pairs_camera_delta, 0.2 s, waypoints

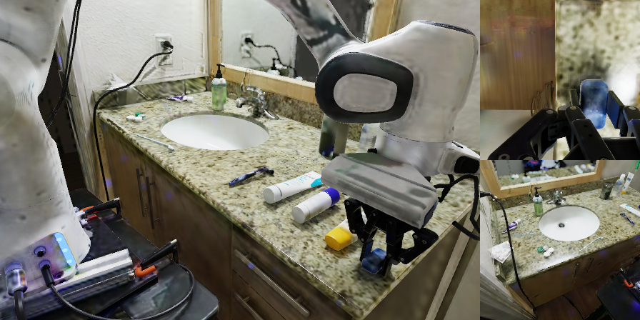R 219 162 504, -3 90 43, -63 -35 69, 32. Camera 373, 2 -90 -43

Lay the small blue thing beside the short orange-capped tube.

position x=-4 y=-28 z=-8 rotation rx=+0.1 ry=+0.0 rz=+0.0 grip=+11
